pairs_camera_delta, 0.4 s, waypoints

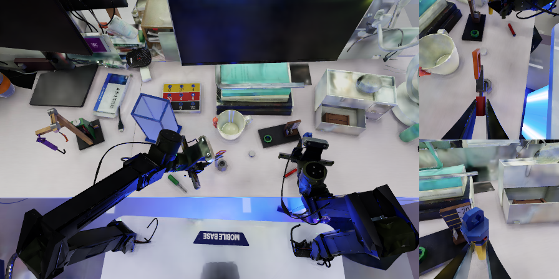R 325 8 854, 18 -77 61, 98 17 -8, 17. L -6 68 788, 74 3 68, 31 87 -38, 12. Camera 866, -4 -38 -92

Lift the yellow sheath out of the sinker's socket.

R: position x=+66 y=-12 z=+8 rotation rx=+0.0 ry=+10.3 rz=+22.7 grip=-17 | L: position x=+0 y=+0 z=+0 grip=-12
